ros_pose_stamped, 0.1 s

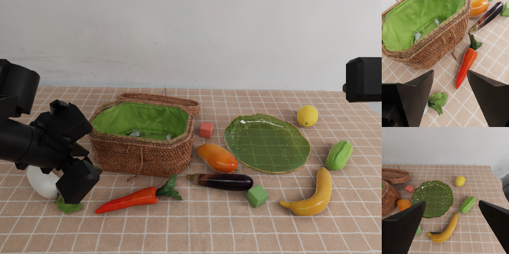R 347 -296 303, 78 1 -63, 2 -100 1, 86. L 315 218 144, 45 -39 -80, -75 -65 -10, 54. Camera -4 34 511, 76 -3 -65, -2 -100 3
right_pose: {position: {x: 0.3474, y: -0.2962, z: 0.3031}, orientation: {x: -0.903, y: -0.010, z: -0.430, w: 0.001}}
right_gripper: {position: 0.0858}
left_pose: {position: {x: 0.3155, y: 0.2181, z: 0.1437}, orientation: {x: 0.856, y: -0.411, z: 0.302, w: 0.085}}
left_gripper: {position: 0.0540}

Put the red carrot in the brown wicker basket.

right_pose: {position: {x: 0.3474, y: -0.2963, z: 0.3032}, orientation: {x: -0.903, y: -0.010, z: -0.430, w: 0.001}}
right_gripper: {position: 0.0860}
left_pose: {position: {x: 0.3043, y: 0.1959, z: 0.1008}, orientation: {x: 0.816, y: -0.505, z: 0.263, w: 0.101}}
left_gripper: {position: 0.0518}
